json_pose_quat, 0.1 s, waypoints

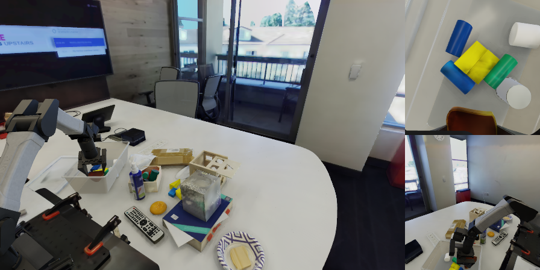R 408 291 73, 19 25 -95, 76 -65 -2, 65. Camera -14 -529 654, 79 43 -44, 48 -88 0
{"arm": {"position": [0.408, 0.291, 0.073], "rotation": [0.076, -0.897, -0.413, -0.142], "gripper": 0.065}}

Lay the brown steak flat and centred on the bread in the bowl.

{"arm": {"position": [0.424, 0.300, 0.152], "rotation": [0.081, -0.894, -0.412, -0.160], "gripper": 0.053}}
